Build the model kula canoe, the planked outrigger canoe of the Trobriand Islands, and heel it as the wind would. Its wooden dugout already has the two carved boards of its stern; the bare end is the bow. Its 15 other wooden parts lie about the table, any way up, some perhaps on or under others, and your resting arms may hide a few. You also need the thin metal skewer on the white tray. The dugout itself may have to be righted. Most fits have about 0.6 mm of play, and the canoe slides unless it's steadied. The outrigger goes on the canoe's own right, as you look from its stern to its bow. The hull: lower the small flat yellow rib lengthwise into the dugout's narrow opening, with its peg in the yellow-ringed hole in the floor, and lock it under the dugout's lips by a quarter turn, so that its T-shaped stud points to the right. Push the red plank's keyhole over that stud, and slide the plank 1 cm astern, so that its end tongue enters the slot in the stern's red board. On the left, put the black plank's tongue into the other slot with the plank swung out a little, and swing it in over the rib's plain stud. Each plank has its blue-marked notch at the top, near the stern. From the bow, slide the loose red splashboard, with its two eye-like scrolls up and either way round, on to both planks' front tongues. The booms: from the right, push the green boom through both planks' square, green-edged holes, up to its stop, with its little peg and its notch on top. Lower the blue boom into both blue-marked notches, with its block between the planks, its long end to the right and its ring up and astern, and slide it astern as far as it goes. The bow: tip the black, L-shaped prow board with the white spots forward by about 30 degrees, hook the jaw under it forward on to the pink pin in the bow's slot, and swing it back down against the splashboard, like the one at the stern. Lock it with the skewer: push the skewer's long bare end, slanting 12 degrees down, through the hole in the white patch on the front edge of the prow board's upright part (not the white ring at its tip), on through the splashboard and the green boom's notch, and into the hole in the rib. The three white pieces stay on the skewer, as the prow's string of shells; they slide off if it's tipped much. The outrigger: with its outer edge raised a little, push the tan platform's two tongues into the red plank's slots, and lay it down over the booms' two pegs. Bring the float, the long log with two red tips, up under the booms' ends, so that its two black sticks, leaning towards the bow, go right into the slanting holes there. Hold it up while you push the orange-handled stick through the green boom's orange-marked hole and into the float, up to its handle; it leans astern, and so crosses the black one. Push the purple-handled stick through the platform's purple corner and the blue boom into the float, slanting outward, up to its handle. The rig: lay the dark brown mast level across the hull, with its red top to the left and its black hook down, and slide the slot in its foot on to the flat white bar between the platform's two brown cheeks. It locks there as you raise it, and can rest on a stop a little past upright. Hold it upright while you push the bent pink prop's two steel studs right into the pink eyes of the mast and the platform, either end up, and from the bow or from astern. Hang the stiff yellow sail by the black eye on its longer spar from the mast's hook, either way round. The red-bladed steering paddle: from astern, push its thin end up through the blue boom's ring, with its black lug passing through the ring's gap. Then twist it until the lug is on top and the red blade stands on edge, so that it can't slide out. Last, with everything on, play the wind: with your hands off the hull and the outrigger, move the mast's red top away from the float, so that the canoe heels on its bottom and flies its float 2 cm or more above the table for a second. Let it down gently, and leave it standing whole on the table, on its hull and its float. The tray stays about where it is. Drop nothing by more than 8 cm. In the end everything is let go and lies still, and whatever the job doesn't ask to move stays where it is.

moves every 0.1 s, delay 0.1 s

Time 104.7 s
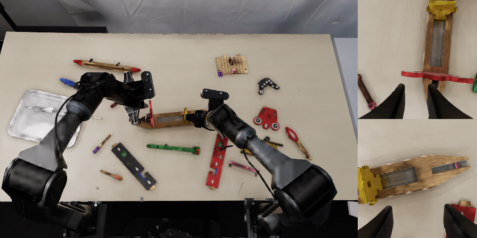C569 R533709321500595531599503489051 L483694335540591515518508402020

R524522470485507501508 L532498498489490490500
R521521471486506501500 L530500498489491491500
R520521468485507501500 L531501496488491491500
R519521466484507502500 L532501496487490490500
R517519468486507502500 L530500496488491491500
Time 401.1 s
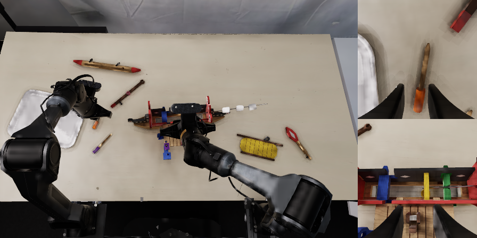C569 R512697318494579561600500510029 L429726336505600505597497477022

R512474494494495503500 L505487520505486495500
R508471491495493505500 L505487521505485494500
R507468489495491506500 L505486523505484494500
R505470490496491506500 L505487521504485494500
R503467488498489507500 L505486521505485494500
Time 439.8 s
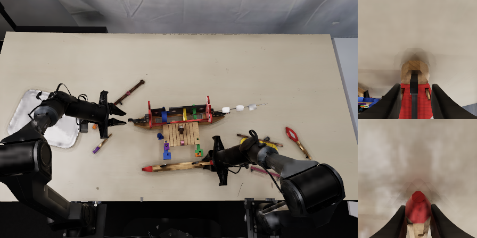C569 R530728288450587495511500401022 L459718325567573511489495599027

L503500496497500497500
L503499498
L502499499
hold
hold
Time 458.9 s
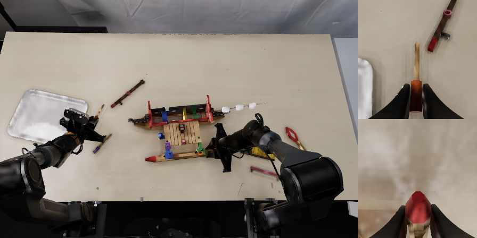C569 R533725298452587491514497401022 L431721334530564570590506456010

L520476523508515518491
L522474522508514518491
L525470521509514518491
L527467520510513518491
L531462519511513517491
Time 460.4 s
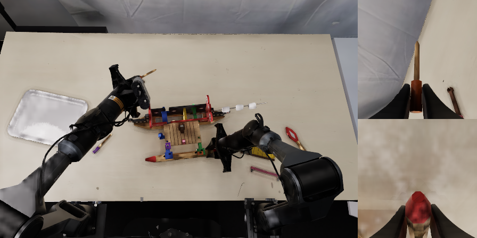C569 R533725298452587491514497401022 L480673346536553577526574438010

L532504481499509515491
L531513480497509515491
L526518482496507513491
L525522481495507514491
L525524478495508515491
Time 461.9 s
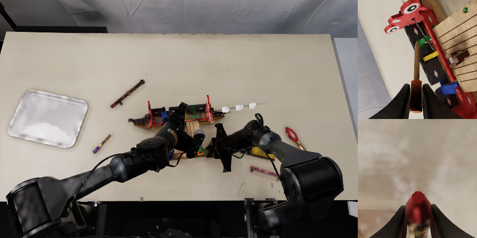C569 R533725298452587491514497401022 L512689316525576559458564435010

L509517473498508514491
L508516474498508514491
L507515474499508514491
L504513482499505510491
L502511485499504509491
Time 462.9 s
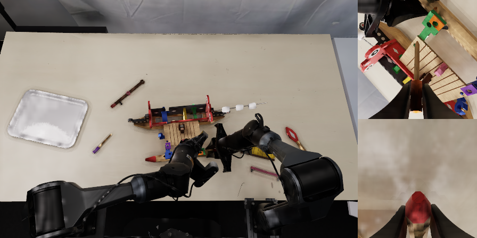C569 R533725298452587491514497401022 L518696299516582556433550445010

L500508490499502506491
L500509490499502506491
L499508493498502506491
L498507496498501505491
L498506498499500503491
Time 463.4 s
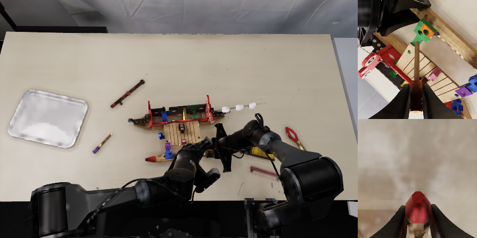C569 R533725298452587491514497401022 L519697296514582555429547447010

L498506498
L498506498
L497506499
L497505500
L497504500
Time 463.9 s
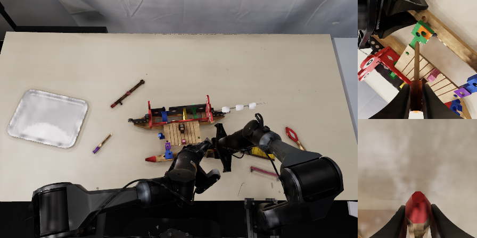C569 R533725298452587491514497401022 L519698295513583555428546448010

L498503500
L498502500
L498502500
L499501500
L499501500
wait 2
L501503500
L502506500499500500491
L502506501
L504507501
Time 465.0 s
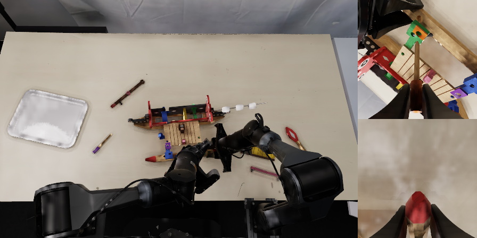C569 R533725298452587491514497401022 L518700295511583554428544447010

L504507500
L504506501499501499491
L505503501
L505501501
L504500500
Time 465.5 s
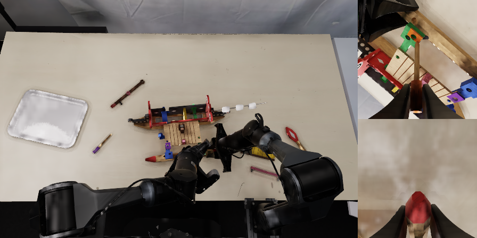C569 R533725298452587491514497401022 L518702295509584554428543446010

L504500500
L504500500
L504500500
L503501501
L502500501
hold
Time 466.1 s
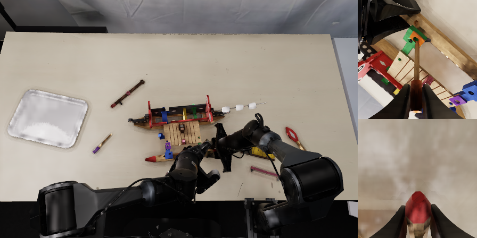C569 R533725298452587491514497401022 L519702295511584553428543446010

hold
hold
L501500500
L502500500499501500491
L503501500
L504501500
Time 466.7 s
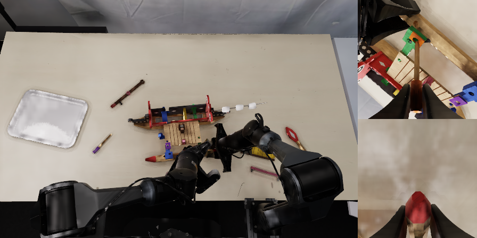C569 R533725298452587491514497401022 L519703295511584553427543447010

L504502500
L504502500
L504502500
L504503500
L504504500
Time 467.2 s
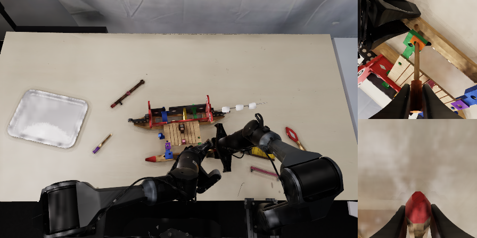C569 R533725298452587491514497401022 L520704295511584552427543447010

L504504500
L505506500
L506507500
L506508499
L505508499
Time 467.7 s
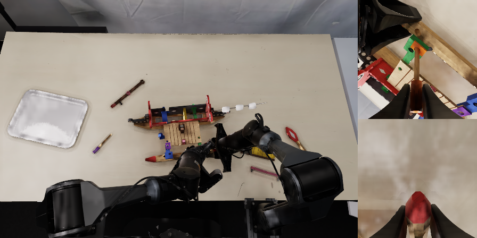C569 R533725298452587491514497401022 L522706296512585552427543447010

L505507500
L505506500
L504505500
L504505500
L504505500
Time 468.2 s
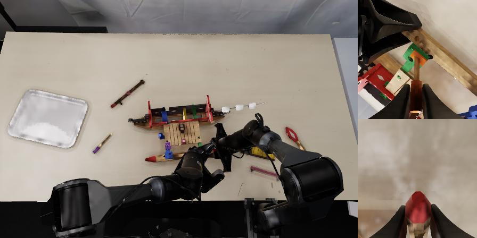C569 R533725298452587491514497401022 L523709296512585551427543446010

L504505500
L503504500
L503504500
L504505500
L504506500
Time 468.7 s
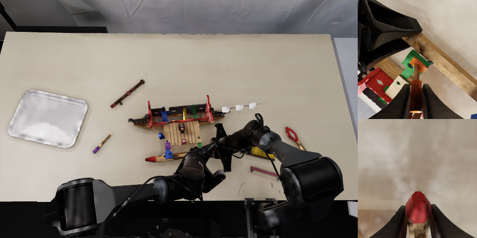C569 R533725298452587491514497401022 L525711296512585551427543446010

L504506500
L505507499
L506508499
L506509499
R498499499 L505508499
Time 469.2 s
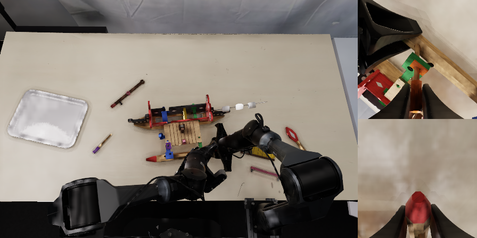C569 R534725298452588491514498401022 L526712296511585552428543446010

R498499499 L500500500
R498499499 L500500500
R498499499
hold
hold
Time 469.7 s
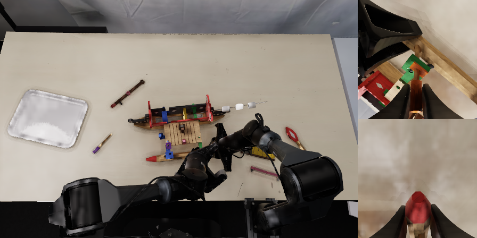C569 R533725298452587491514498401022 L526712296511584552427543446010

hold
hold
R500502499502500500490 L501502498501500500491
R499503499503500501490 L501503498502499500491
R500505499504500501490 L501505497503499500491
R500506500505499500490 L501505497504499500491
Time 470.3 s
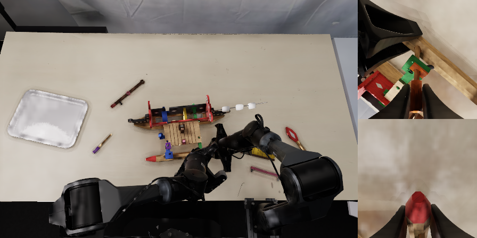C569 R533726298451587492513499401022 L526713296511584553427543447010

R500506501506499500490 L501505497504499499491
R500507501506499500490 L501505497504499499491
R501507500506499500490 L501505497504499499491
R501507500506499500490 L501505496504499499491
R501508501506499499490 L501505496504499499491
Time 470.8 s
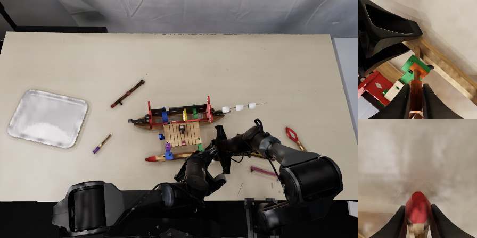C569 R533728298450586498513505401022 L526715295510581558426545450010

R501508501506498499490 L502505497504499499491
R502506501505498499490 L502505497504499499491
R502504501503498499490 L502505496504499499491
R502503501 L502503497503499499491
R502502500 L502502498
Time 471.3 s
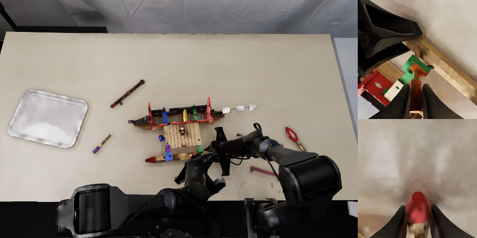C569 R533729298449586502513510401022 L526716294509578562426547452010

R502502500 L502501498
R502502500 L501501498
R501502500 L501501498
R501502500 L502501498
L501501498
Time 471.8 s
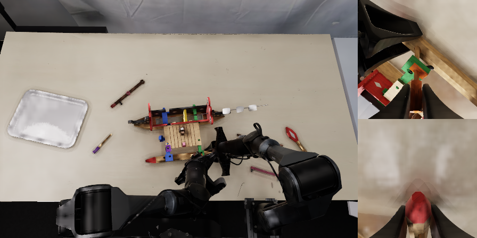C569 R533729298449586502514511402022 L526717294509577563427548452010

hold
hold
hold
hold
R501501500500500499514
R501501500500501499511
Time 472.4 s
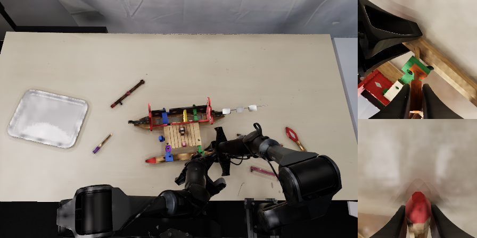C569 R533729298449586502514511402022 L526717294509577563427548452010

R501501500500501499508
R502502499 L500498501
R502502499 L500498501
R502501499 L500499501
R510489498
R518476498
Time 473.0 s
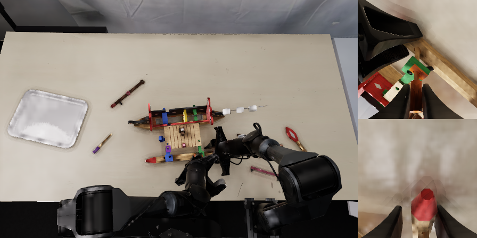C569 R533729298449586502515511402031 L526717294509577563426548452010

R523466497
R524461496
R516472497
R509485497
R504493498
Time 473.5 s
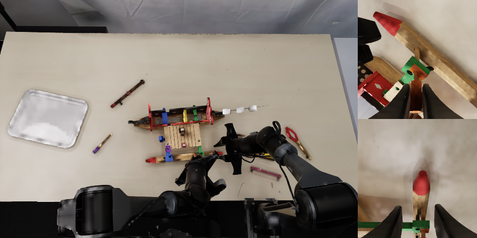C569 R540718297450587502515511402031 L526717294509577563426548452010

R502495500
R501496500
R501496501
R501496501
R501497500
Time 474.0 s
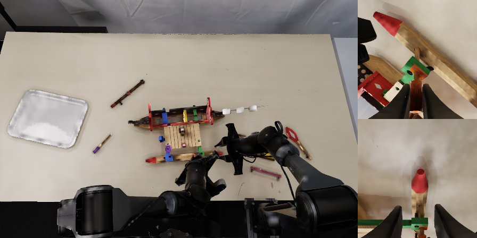C569 R540717297450587502515511402031 L526717294509577563426548452010

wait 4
L501501500
L502502501
L503504501
L504505501
L504506501499501500491
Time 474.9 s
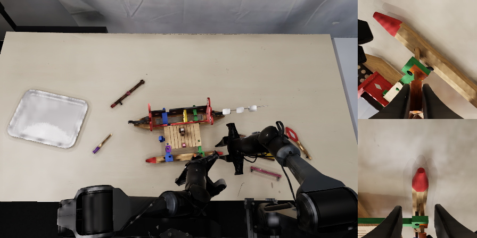C569 R541717297450587502515511402031 L526717294509577563426548452010

L505507501
L504506501
L503504500
L502503500
L502503500
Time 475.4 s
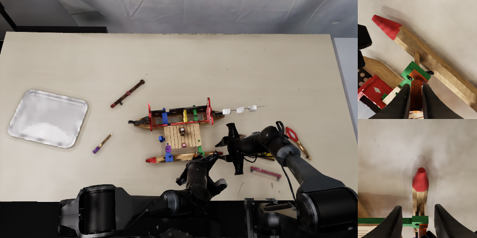C569 R541717297450587502515511402031 L527719294509577563426548452010

L502503500
L502503500
L502503500
L502503500
L501501499
L500500499
L500500499500500500514
L500500499500500500513
L500500499500500500509
L498498501
L496496502
L496496502
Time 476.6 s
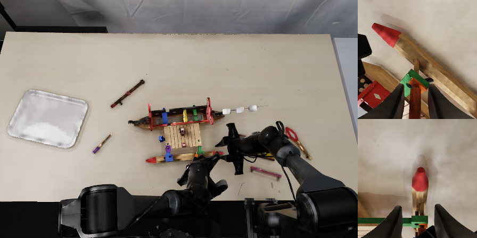C569 R541717297450587502515511402031 L528720293511578561426548453021

L487490510
L477484517
R498507497498501494500 L470480523
R497513494495501488500 L468480525
R495515495496502484500 L469480524500500500500
R495515500499503483500 L469480523499499499500
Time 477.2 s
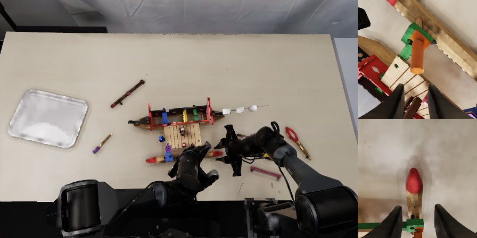C569 R540718295456590499514506401031 L519713301510578562428548451021

R497511503500503488500 L479486515
R495509505502502490500 L478486513497496496500
R492508506504502491500 L475484514495492493500
R491508506504502491500 L473483514494490492500
R494506506503501494500 L471481514494489491500
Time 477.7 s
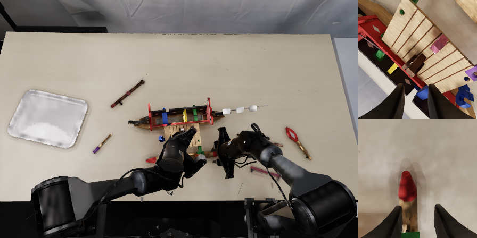C569 R537722294471596500512503401031 L509704309509578562434551445021

R497504505502501497500 L469480513494489491500
R498503504 L471482511495490491500
R498502504 L470481510496490490500
R498502503 L469480509496490489500
R498502503 L472481508496491489500
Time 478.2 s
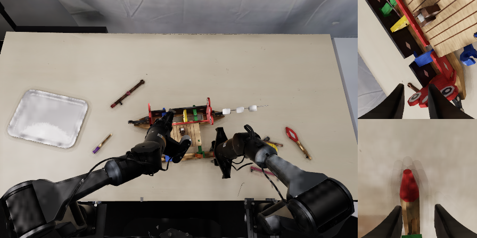C569 R536723294475597501511504401031 L496695316509580559452555432021

R498502503 L472480507497491488500
R499501502 L471478505498491487500
L473480504499491488500
L472479503500492487500
L471477502500491486500
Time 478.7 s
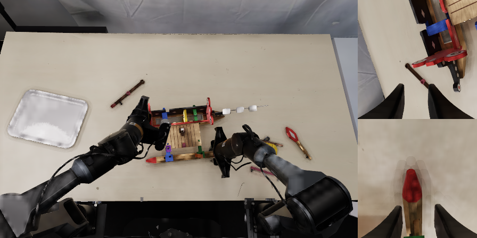C569 R536723295475597502512505401031 L483685320513580559473560425021

L474479501500492487500
L473481499501491487500
L469482498501490486500
L473486498501492488500
L471496498498491489500
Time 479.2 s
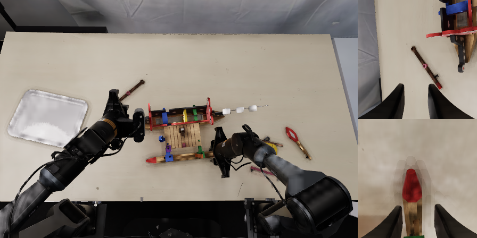C569 R536723295475597502512505401031 L469675321517577562497563423021

L468506498496489489500
L475508498496490491500
L479517497494491492500
L480525497492491493500
L481527497492491494500
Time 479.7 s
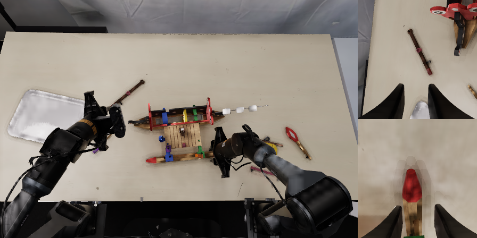C569 R536723295475597502512505401031 L456678321516579559516557419021

L482530496491491494505
L482534495489491494505
L484533496489492495500
L485535494489491494500
L484536492489489493500
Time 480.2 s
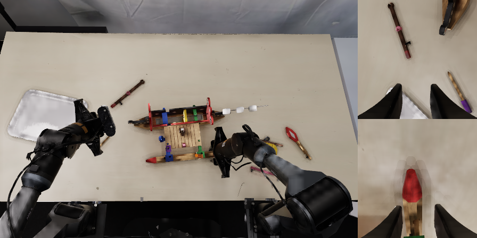C569 R536723295475597502512505401031 L447691318514586549531543415025

L486531493491490494500
L486531490490490493500
L485533488489488492500
L488527491492491493500
L488528488492489492500
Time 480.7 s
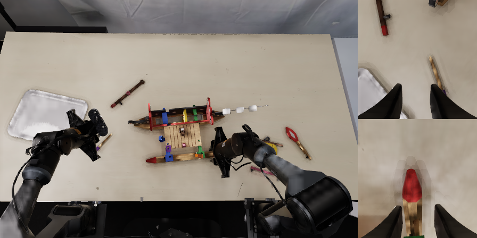C569 R536723295475597502512505401031 L440704314515592537548526416025

L487529487491487491500
L491523489493490493500
L493521489494490493500
L493520489495490493500
L492520489494489493500
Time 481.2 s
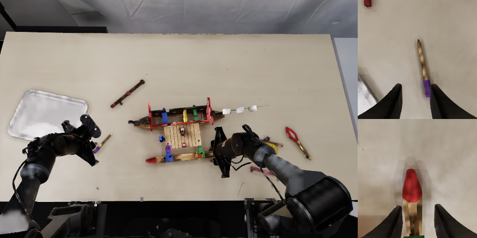C569 R536723295475597502512505401031 L435713309519594529562512422025

L495515492496492495500
L496513493497493495500
L497512493497494496500
L498511493497494496500
L498510494497494496500
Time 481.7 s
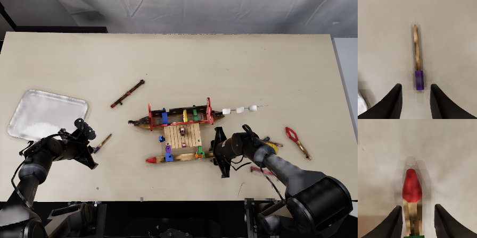C569 R536723295475597502512505401031 L432718305522594526570503429025

L498510494498494496500
L498510494498495497500
L498510494498495497500
L498507496498496498500
L499505497499498498500
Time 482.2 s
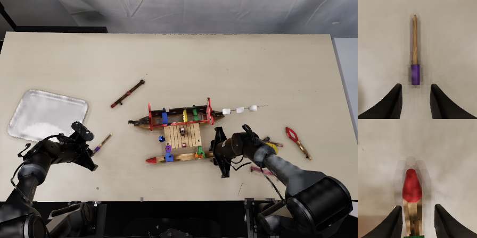C569 R536723295475597502512505401031 L431721303524594524575498434025

L500504498
L501504498
L502504498
L501503498
L501502499
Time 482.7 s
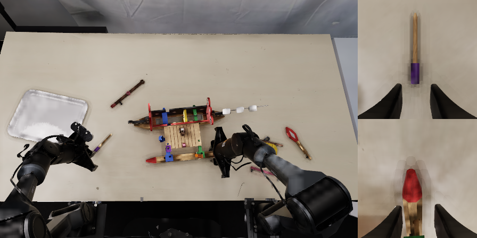C569 R536723295475597502512505401031 L431722303525594524576496435025

L500501500
hold
hold
hold
L502511504
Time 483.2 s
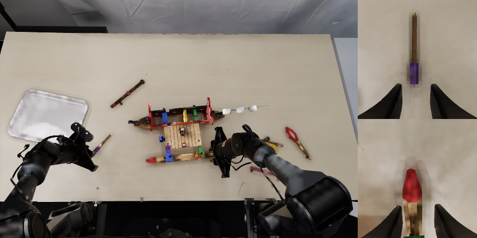C569 R536723295475597502512505401031 L431722303526594524576496435025

L504521508
L503517507
L504514507
L505514506
L505514505
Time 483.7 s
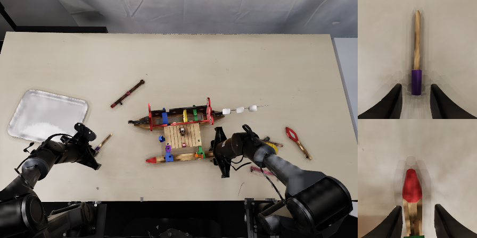C569 R536723295475597502512505401031 L432729305525594524577496436025

L504511504
L503505502
L502502501
L502500500
L502500500
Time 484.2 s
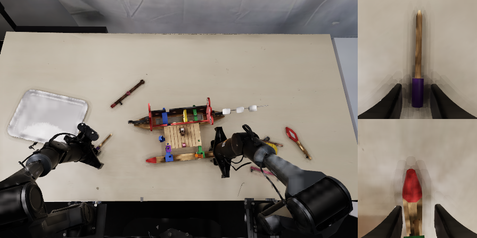C569 R536723295475597502512505401031 L432732306525594525577496436025

L502500499
L502500500
L502500500500501500475
L501500500500500500475
L501500500500500500489
L500500500500500500491
